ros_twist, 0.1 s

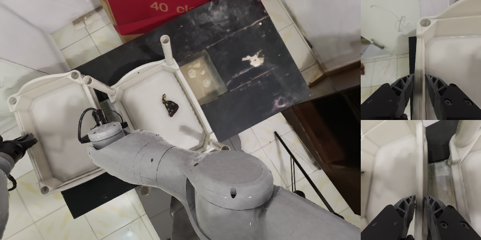R 368 177 94, 35 34 -87, -4 -93 -38, 18. L 458 443 94, 50 4 -86, -4 -100 -7, 22. Camera 251 -82 767, 4 -2 -100, -42 -91 0

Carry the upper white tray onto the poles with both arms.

right_twist: {linear: {x: 0.007, y: 0.000, z: 0.110}, angular: {x: 0.03, y: -0.02, z: 0.00}}
right_gripper: {position: 0.000}
left_twist: {linear: {x: 0.011, y: 0.001, z: 0.118}, angular: {x: 0.00, y: -0.03, z: -0.01}}
left_gripper: {position: 0.000}
